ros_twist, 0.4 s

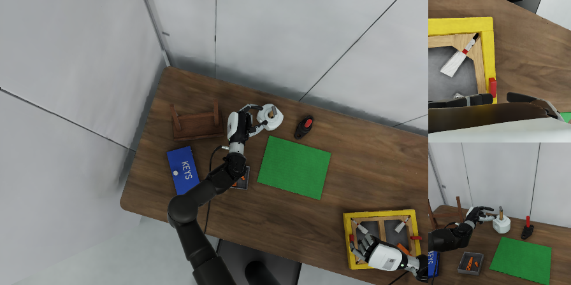R 262 -175 68, 7 37 -93, -27 90 34, 19, tips -54 133 169, -50 170 166, -38 120 98, -57 127 97, -78 130 93. L 604 255 118, 56 -83 -3, 83 55 7, 36, tips 63 123 172, 58 181 164, 42 123 105, 60 125 99, 80 126 100. Camera 303 350 1218, 14 4 -99, 27 -96 0

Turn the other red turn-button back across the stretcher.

right_twist: {linear: {x: -0.004, y: 0.001, z: -0.003}, angular: {x: 0.00, y: 0.01, z: 0.00}}
right_gripper: {position: 0.025}
right_thumb: {thumb_x: 0.000, thumb_y: 0.000, thumb_z: 0.000}
right_index: {index_x: 0.000, index_y: 0.000, index_z: 0.000}
right_middle: {middle_x: 0.000, middle_y: 0.000, middle_z: 0.000}
right_ring: {ring_x: 0.000, ring_y: 0.000, ring_z: 0.000}
right_little: {little_x: 0.000, little_y: 0.000, little_z: 0.000}
left_twist: {linear: {x: 0.000, y: 0.000, z: 0.000}, angular: {x: 0.00, y: 0.00, z: 0.00}}
left_gripper: {position: 0.040}
left_thumb: {thumb_x: 0.000, thumb_y: 0.000, thumb_z: 0.000}
left_index: {index_x: 0.000, index_y: 0.000, index_z: 0.000}
left_middle: {middle_x: 0.000, middle_y: 0.000, middle_z: 0.000}
left_ring: {ring_x: 0.000, ring_y: 0.000, ring_z: 0.000}
left_little: {little_x: 0.000, little_y: 0.000, little_z: 0.000}
